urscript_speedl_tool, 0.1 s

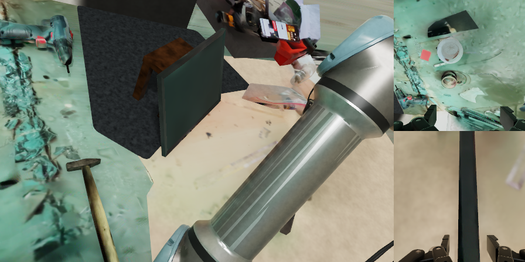R 623 684 686, -6 98 -16, -92 0 39, 55. L -436 286 270, -10 87 48, -97 3 -26, 88. Camera 708, 26 73 63, 94 -34 0

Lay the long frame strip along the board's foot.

speedl(in_tool([0.002, 0.000, 0.009, 0.00, 0.00, 0.00]), a=5) # right
rq_move(106) # right
speedl(in_tool([0.000, 0.000, 0.000, 0.00, 0.00, 0.00]), a=5) # left
rq_move(0) # left
